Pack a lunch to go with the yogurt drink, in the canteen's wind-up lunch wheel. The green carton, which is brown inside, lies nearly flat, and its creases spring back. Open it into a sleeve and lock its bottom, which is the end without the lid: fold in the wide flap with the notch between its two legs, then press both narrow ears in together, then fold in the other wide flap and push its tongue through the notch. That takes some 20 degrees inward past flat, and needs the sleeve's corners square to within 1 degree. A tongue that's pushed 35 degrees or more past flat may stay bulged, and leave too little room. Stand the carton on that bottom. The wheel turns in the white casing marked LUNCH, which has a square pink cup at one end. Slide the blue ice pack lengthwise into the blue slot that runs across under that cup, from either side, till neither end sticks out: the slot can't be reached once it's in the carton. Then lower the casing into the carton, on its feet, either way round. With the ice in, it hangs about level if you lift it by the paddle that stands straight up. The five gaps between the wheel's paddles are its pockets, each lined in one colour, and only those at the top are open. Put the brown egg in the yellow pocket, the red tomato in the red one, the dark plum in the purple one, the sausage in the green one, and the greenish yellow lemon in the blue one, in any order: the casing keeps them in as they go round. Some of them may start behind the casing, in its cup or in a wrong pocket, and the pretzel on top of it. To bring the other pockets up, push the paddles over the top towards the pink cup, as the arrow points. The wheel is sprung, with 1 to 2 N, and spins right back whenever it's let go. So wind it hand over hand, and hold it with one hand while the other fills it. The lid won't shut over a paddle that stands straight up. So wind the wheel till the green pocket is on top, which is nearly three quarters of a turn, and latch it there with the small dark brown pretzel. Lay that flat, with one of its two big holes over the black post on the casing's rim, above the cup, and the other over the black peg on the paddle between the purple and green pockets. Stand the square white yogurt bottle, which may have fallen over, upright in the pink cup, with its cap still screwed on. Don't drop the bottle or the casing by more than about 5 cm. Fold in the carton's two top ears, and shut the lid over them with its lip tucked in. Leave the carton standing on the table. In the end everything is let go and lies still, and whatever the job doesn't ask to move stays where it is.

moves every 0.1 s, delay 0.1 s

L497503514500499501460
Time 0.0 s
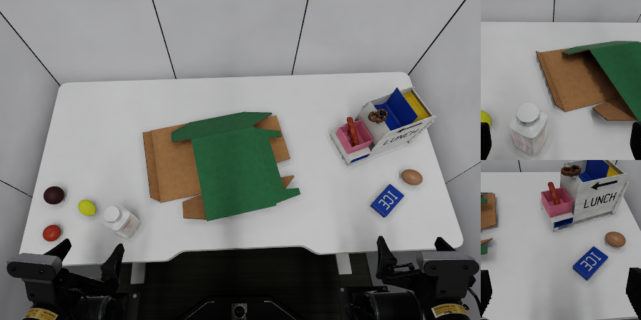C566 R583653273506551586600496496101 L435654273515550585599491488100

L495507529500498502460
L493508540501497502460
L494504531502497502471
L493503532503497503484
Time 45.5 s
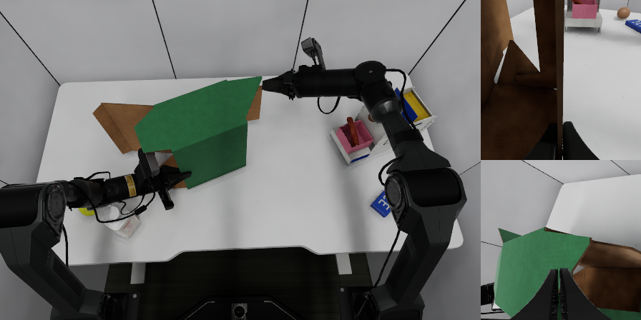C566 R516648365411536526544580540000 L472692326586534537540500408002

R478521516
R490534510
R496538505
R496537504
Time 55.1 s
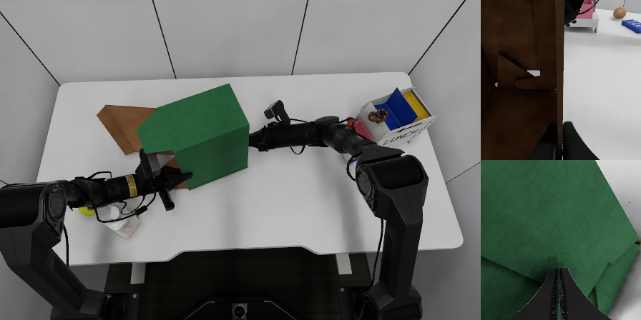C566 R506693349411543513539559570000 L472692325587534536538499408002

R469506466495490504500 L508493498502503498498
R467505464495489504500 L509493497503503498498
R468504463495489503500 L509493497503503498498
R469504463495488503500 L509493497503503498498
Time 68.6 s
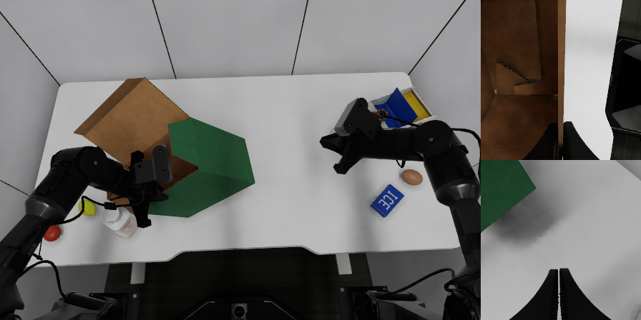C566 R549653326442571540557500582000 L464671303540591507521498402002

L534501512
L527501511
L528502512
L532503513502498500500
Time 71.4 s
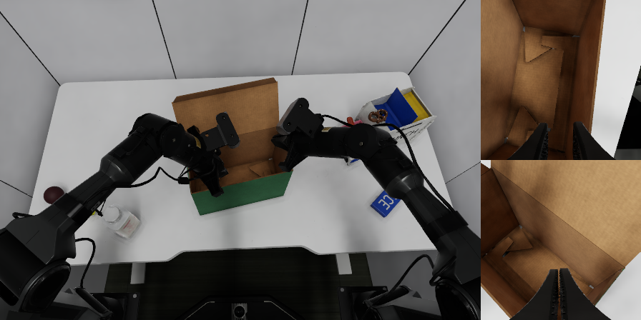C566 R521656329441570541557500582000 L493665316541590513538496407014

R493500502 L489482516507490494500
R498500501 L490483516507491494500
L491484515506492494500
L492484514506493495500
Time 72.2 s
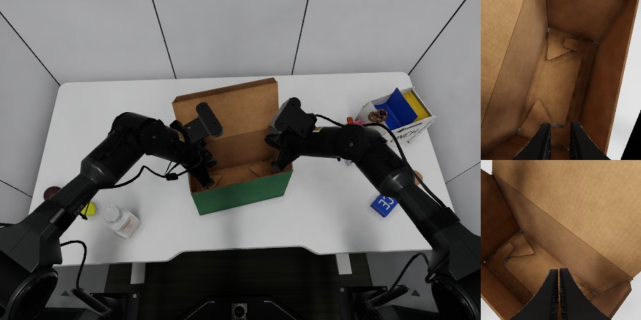C566 R519657330441570541558500582000 L487662320543588520548496413012

L497487510506496496500
L499488509506497497500
L499488509506497497500
L499488508506497497500
L499488509506497497500
L499488509505497497500
L499488509505497497500
L500488508506497497500
L500488508506497497500
L499488508505497497500
L499488509505497497500
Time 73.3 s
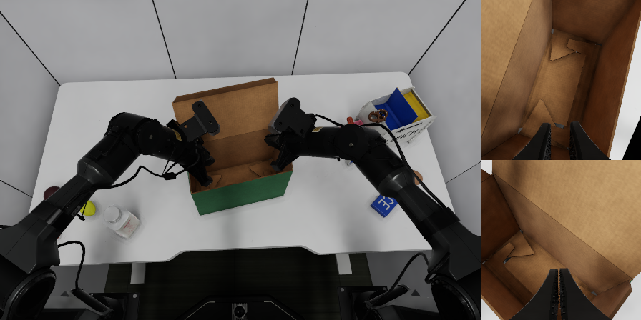C566 R519657330441570541557500582000 L487662320543588521550496413012

L499488509506497497500
L500488508506498497500
L499488508506498497500
L499488508506498497500
L499488508506498497500
L499488509506497497500
L499488509506497497500
L499488509506498497500
L499488509506498498500
L499488508506498498500
L499488508506498497500
L499488509506498498500
L499488509506498498500
R498514498500499501490 L499502506506497497500
R497529495 L498517504506497498500
R497532494 L498519504506497498500
R497523495 L499507506506498497500
R499512497 L500498506505499498500
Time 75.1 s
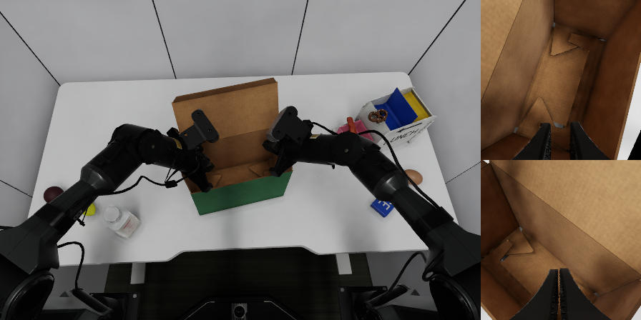C566 R518662330440568542557498582000 L486669319543588522552496414012

R510508498497500499500 L491489504505499498500
R519505499496500499500 L481484503506499498500
R527503500496500499500 L472483500506499498500
R532501501496500499500 L466484499505499498500
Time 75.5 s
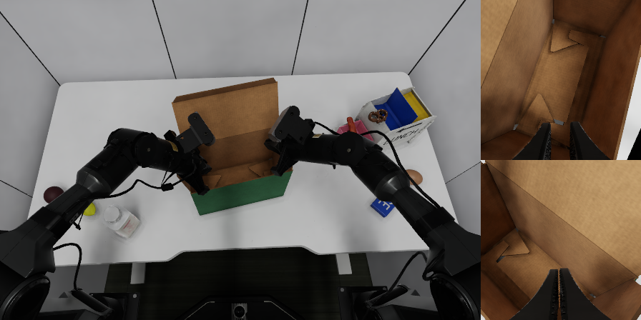C566 R522662331441569543557498582000 L482668318544587523551497414012

R531502501 L466490498504499499500
R530503501 L468496498504499499500
R527505502 L473501498504499500500
R524509501 L477503499504499500500
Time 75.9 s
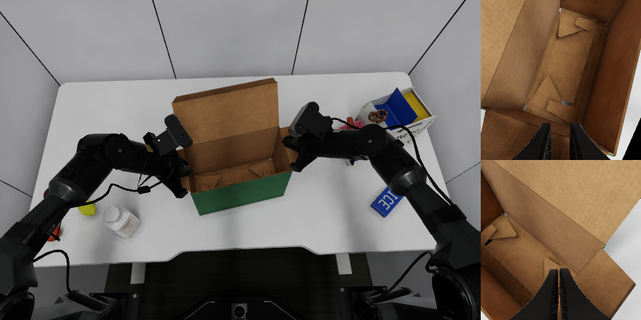C566 R533663333442570542557499582000 L472668316545586523551496414012

R515509498 L484500502504499500500
R506509495 L490497504504499500500
R507486489497499501500 L492483503504499500500
R513463485497499501500 L490472501504498500500
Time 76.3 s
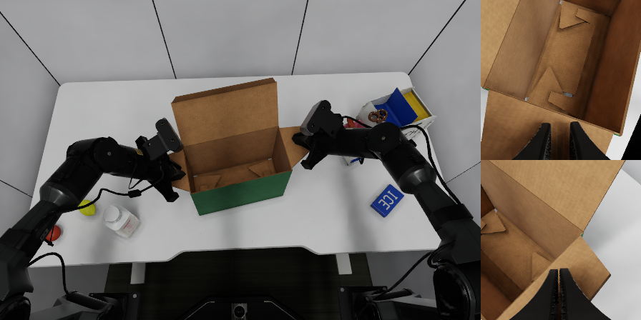C566 R536664334442569542557498582000 L470669315546586523551496414012

R511465486 L490469502504498500500
R506478490 L491471504505498500500
R502493493 L492477506506498501500
R501498495 L493480506506498501500
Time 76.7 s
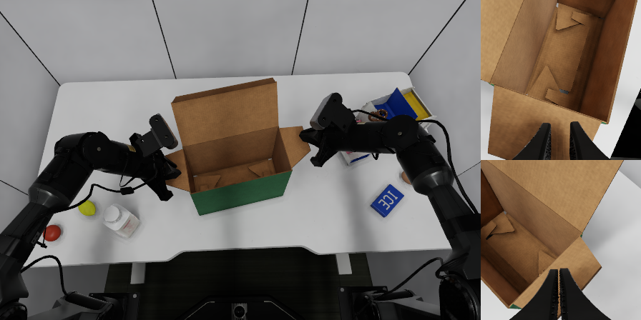C566 R539655332441570541557499582000 L468662314546586521550494414012

R501497496 L493481506506498501500
R501497496 L493481506505498500500
R501497496 L493481506505497500500
R501497496 L494484506506497500500
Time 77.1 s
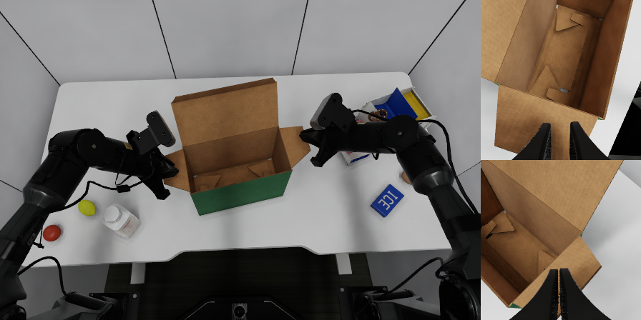C566 R539655332441570541557499582000 L468659313546586521550494413012

R501497496 L495487506506497500500
R501497496 L495489507506498501500
R501498497 L495490507505498501500
R501498497 L495490507505498501500
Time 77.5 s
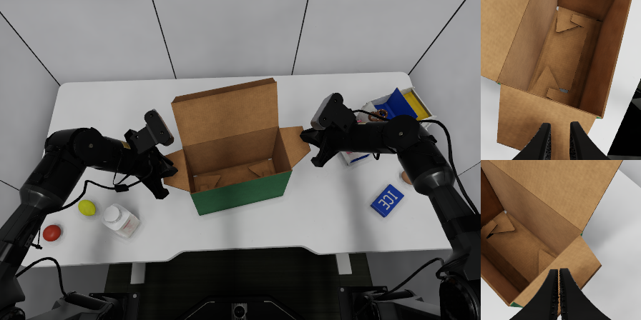C566 R539655331441570541557500582000 L467658313546586521550495414012

R500499499 L495490507505497500500
L496491508506497500500
L496491508506498500500
L496491508506498500500
L496491508506498500500
L496491508506498500500
L495491508506497500500
L496492507505498500500
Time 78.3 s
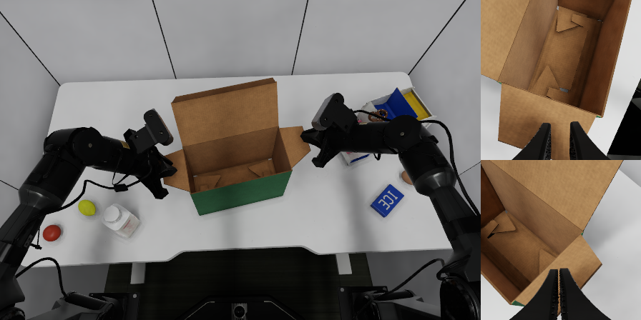C566 R539655331441570541557500582000 L467658313546586522550495414012

L497492507505498500500
L497493507505498501500
L497493507505498501500
L497493507505498500500
L497492507505498500500
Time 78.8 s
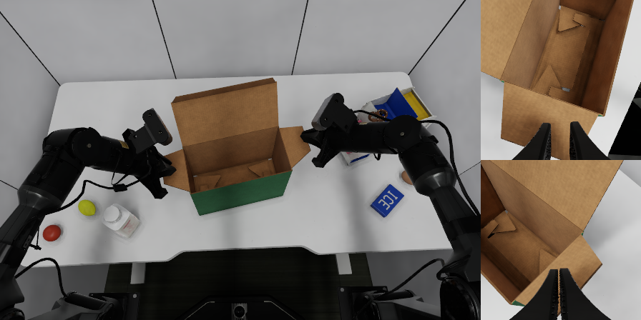C566 R539655331441570541556500583000 L467658313545586522551495414012

L497492507505498500500
L498492506505498500500
L498492507505498500500
L498492507504498500500
L498492507504498500500
L498493507504498500500
L497494506504498500500
L497494506504498500500
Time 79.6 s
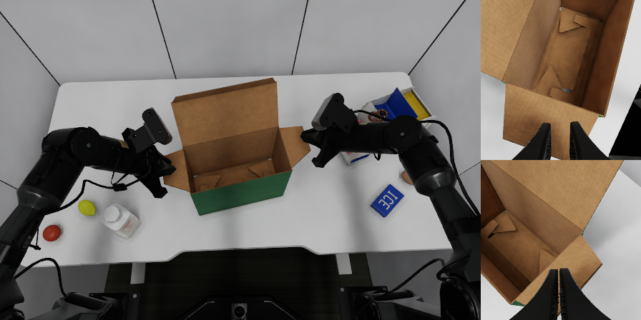C566 R539655331441570541556500583000 L467657314545586523551496414012

R512504496498508500540 L485496507504491500500
R524509492496516500540 L473498508504483500500
R533514488494521500540 L465500508504477500500
R537517490494524499540 L461501509504475501500
R538519491494525499530 L460501509504474501500
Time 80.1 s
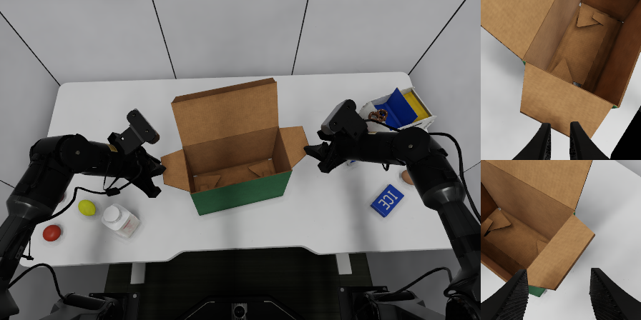C566 R547657327448572547571505571061 L458658314540586531566496425012

R538520491494525499514 L460501509504474501500
R538521492494525499500 L460501509504475501500
R537522492494524498500 L459500509504475501500
R536524492494524498500 L459500508504475501500
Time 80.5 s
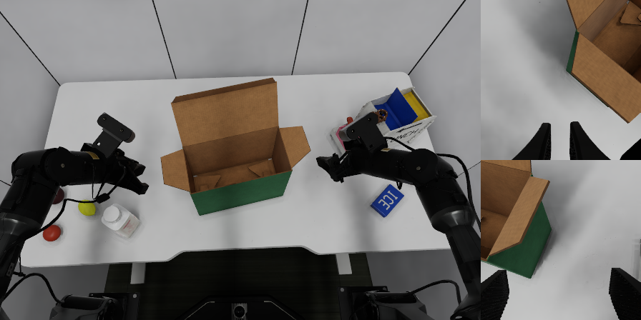C566 R558663323462576553587510548074 L446660315529587540584497446012

R535525492494524498500 L459500508504475501500
R535525492494524499500 L459500508504475501500
R535525492495525499500 L459500508504475501500
R535526492495524498500 L459500507504474502500
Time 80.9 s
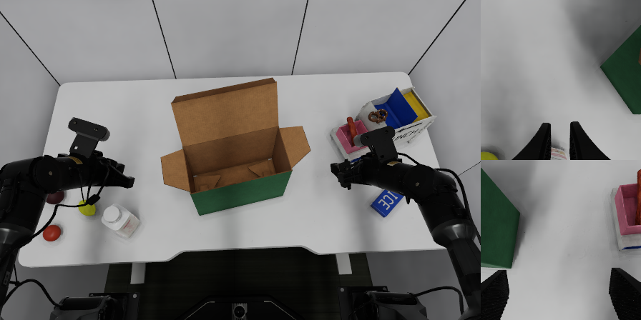C566 R569670320477581554597512522074 L434662316517587546596497471012

R534526492495524498500 L459500507504474502500
R534525492495524498500 L458499507504475502500
R534525492495524498500 L458499507504475502500
R534525491495524498500 L458499507504475502500
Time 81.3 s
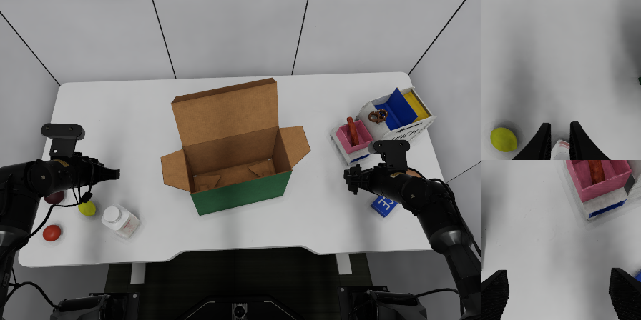C566 R579678316493585553599512494074 L422664317503587549600498498012

R534527491494523498500 L458500507504475502500
R533528491494523498500 L470500506504484502500
R532529491494523499500 L483499505503492502500
R532529490494523499500 L492498505503497502500
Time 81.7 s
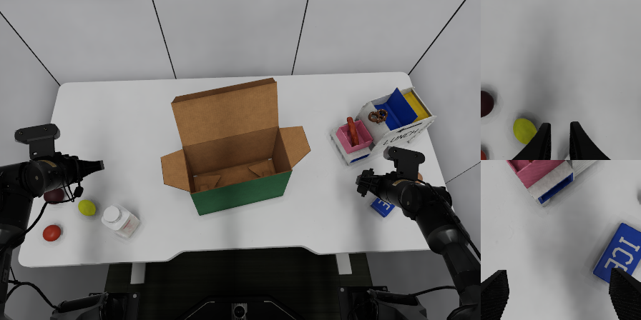C566 R589686313508588546594509467074 L413665317492587549598498518012

R531529490494522499500 L495497505503498502500
R521521494496515499500 L495497505503499502500
R517520495496513499500 L495497505503499502500
R516520495496512499500 L495497505503500502500
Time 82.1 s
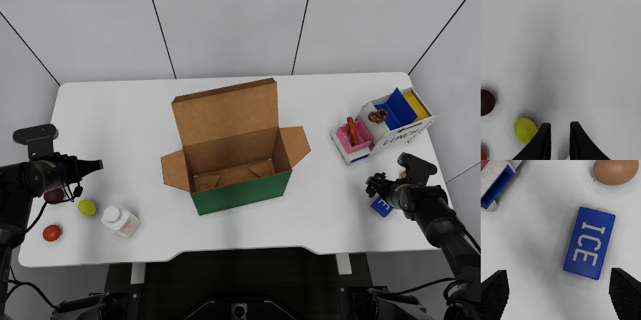C566 R597692311518591539584506447074 L412665317492587549598498519012

R516521494496512499500 L496497505503500502500
R511516496497508499500 L496497505503500502500
R506516497497506499500 L496497505503500502500
R503517498497506499500 L496497505503500502500
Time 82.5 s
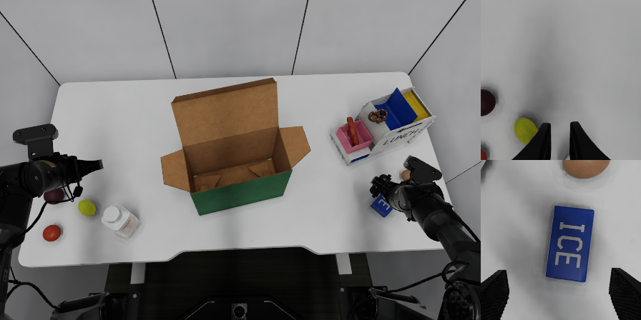C566 R602696309523592533577503436074 L412665317492587549598498520012

R502517499498506500500 L495497505503500502500
R501516499498504500500 L495497505503500502500
R500515499498503500500 L496497505503500502500
R499514499497503500500 L496497505503500502500
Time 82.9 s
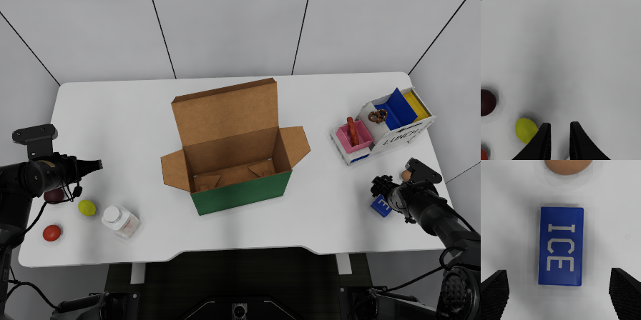C566 R603700309526592529571502429074 L412665317492587549598498520012

R498514499497503500500 L496497505503500502500
R498512499 L497497505503500502500
R499509499 L497497505503500502500
R498507500 L496497505503500502500
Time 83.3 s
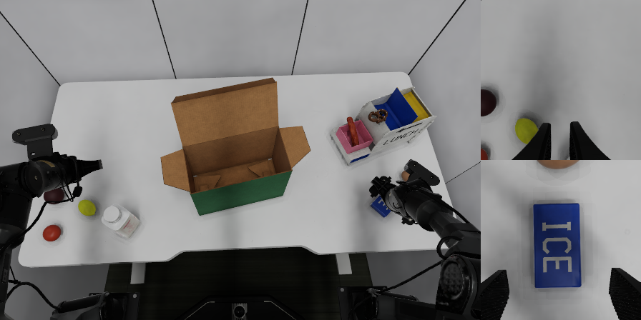C566 R604702309527593526567501426074 L412665317492587549598498520012

R498506500 L496497505503500502500
R498505500 L496497505503500502500
R497505500 L497497505503500502500
R497505500 L496497505503500502500
R497505500 L496498505503500502500
R498505500 L496498505503500502500
R498505500 L497497505503500502500
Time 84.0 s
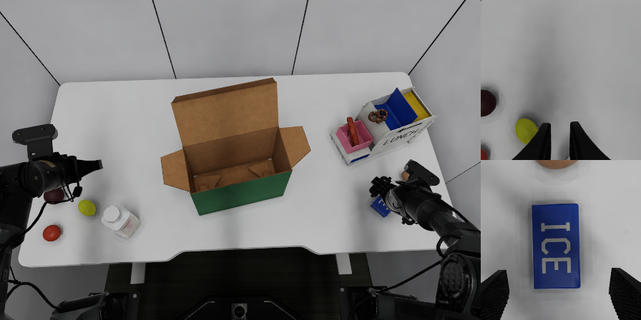C566 R604703309527593526567501426074 L412665317492587549598498520012

R498505499 L497497505503500502500
R498504499 L496497504502500502500
R498504499 L496497504503500502500
R498504499 L496497505503500502500
R498504499 L496497505503500502500
R498504499 L497496505503500502500
R498504499 L497496505503500502500
R498504499 L496497505503500502500
R498503499 L496497505503500502500
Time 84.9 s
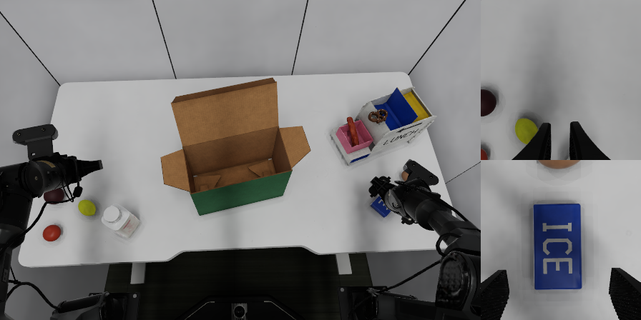C566 R603703309527593526568501427074 L412665317492587549598498520012

R499502499 L496496505503500502500
L497496505503500502500
L497497505503500502500
L496497505503500502500
L496497505503500502500
L496496505503500502500
L497497505503500502500
R499514500 L497497505503500502500
R498528500 L496497505503500502500
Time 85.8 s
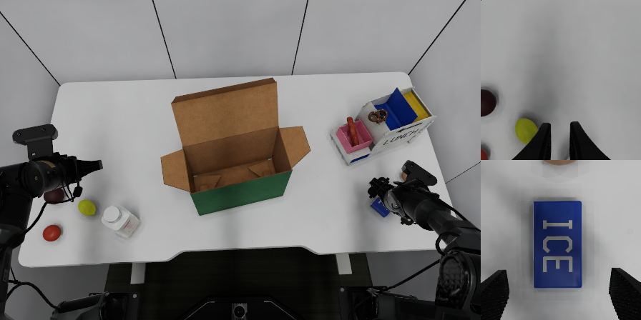C566 R603705309527593526569500428074 L412665317492587549598498520012

R498530501 L496497505503500502500
R499524502 L496497504503500502500
R499518502 L497497505503500502500
R500517502 L496496505503500502500
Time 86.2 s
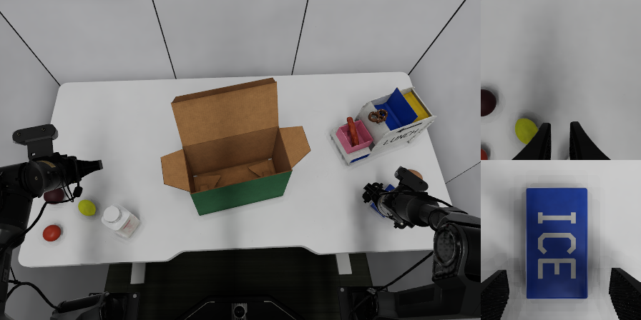C566 R603714309527593526569500428074 L412665317492587549598498520012

R500511501 L496496505503500502500
R500505501 L496496505503500502500
R501501500501501499467 L497496505503500502500
R501500499500501499467 L497496505503500502500
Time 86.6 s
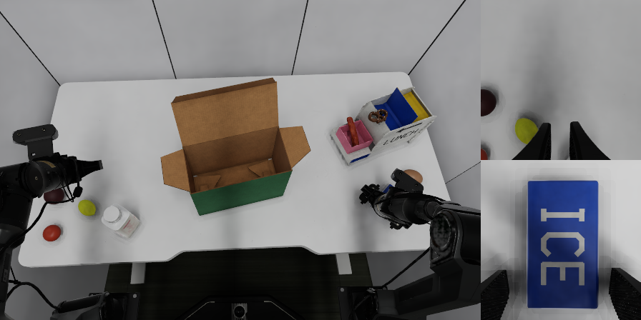C566 R602717309526593527569501428061 L412665317492587549598498520012

R501500499500501500481 L496496505503500502500
R501499499499500500492 L496496505503500502500
R501499499500501500492 L496496505503500502500
R502499499500501500492 L496496505503500502500
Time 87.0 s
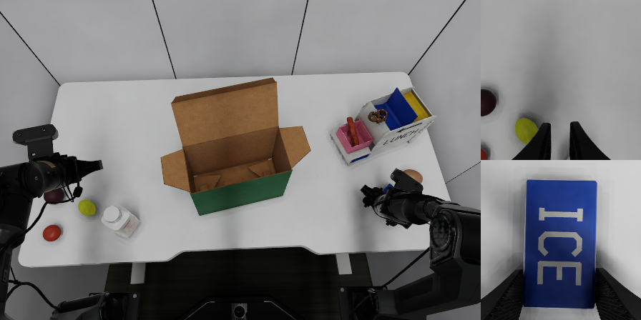C566 R602717309526593527569501428050 L412665317492587549598498520012

R502499499 L497496505503500502500
L497496505503500502500
R501487499 L496496505503500502500
R501475499500500500490 L496496505503500502500
R502475503500493499490 L496496505503500502500
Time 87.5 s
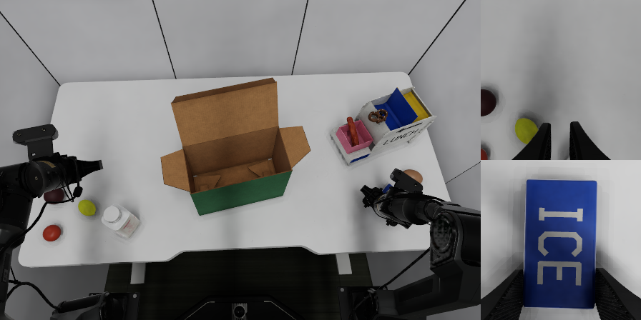C566 R601715309525593527571501429050 L412665317492587549598498520012

R503480508500487498490 L497496505503500502500
R504485513501482498490 L497496505503500502500
R503487515502480499490 L496496505503500502500
R502487517503479499490 L496496505503500502500
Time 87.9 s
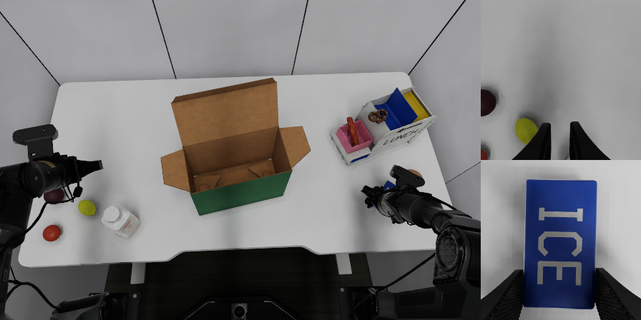C566 R601711309521594528583498444050 L412665317492587549598498520012

R501487519504479499490 L496496505503500502500
R501486520504479499490 L497496505503500502500
R502486521504479499490 L496496505503500502500
R501487521504478500490 L496496505503500502500
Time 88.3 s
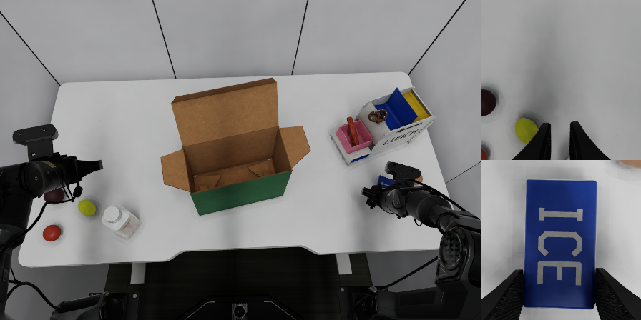C566 R601710313513594532594499466050 L412665317492587549598498520012

R501488520504478500490 L496496505503500502500
R500492518503478500490 L496496505503500502500
R499494516502479500490 L497496505503500502500
R498496516501478500490 L497497504
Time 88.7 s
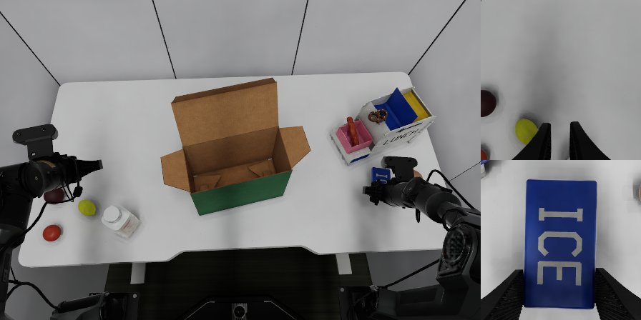C566 R600708317503593536600500492050 L412665318492586550598498520012

R498497516501478500490 L497497504
R498499515502480501490 L497497504
R498499513502482501490 L497497503
R499498512502486501490 L497497503
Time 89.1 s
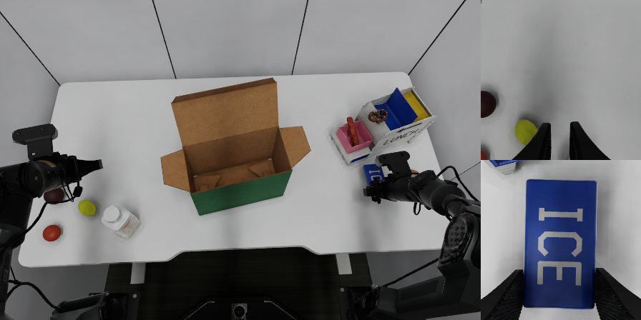C566 R599710321495593535599500517050 L412665318492586550598498520012

R499498512502486501490 L497497503
R498499512502485501490 L497497503
R498499511502486501490 L497497503
R499497508502492501490 L498498503
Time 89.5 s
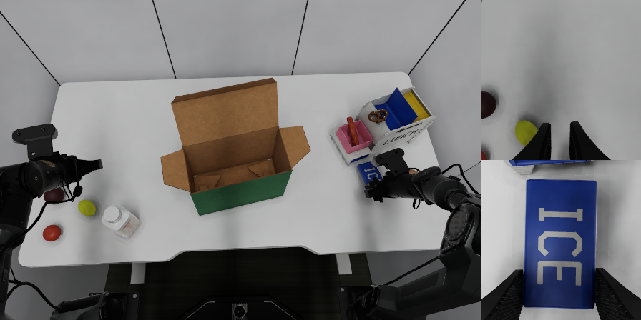C566 R599711323489593534594499533050 L412665318491586550598498520012

R500495507502497502490 L498498503
R501494506 L498498502
R501494506 L498498502
R501494506 L498498502
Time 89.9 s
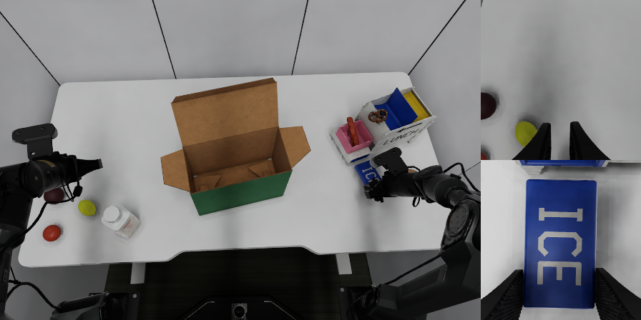C566 R599711323488593534593499537050 L412664318491586550598498520012

R501494506 L498498502
R501494506 L498498502
R500496504 L498498502
R500497503 L498498502
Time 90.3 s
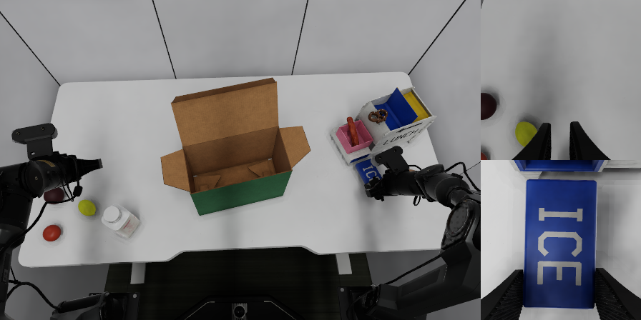C566 R599711324487593535593500536050 L412664318491586551598499520012

R500498502 L499499501
R500498501
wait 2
R499500502
R499500503
R498501504500499500490
R498502504
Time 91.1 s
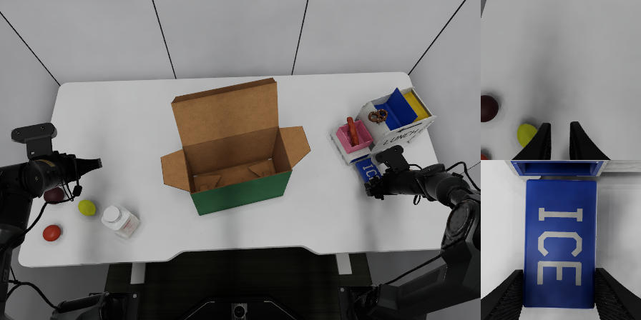C566 R599710325486593535593500536050 L411664318490585551598499519012

R496501507
R495501509
R495500508
R496500507
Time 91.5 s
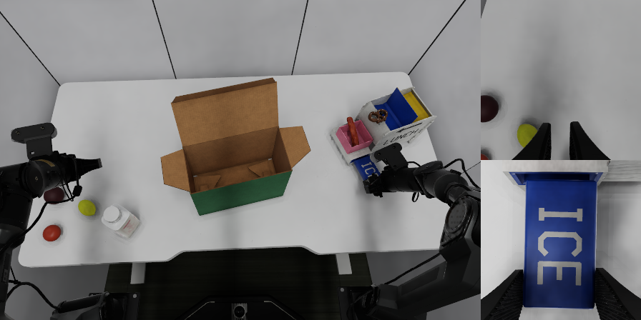C566 R598711327486592536593501536050 L411664318490585551598499519012

R496500507
R497500507
R497500509
R498499510
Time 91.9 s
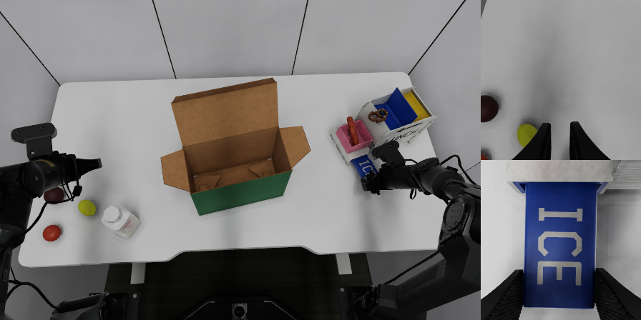C566 R597711329485593535593501536050 L411664318490585551598499519012

R498500509
R499500506
R500500504
R500500502
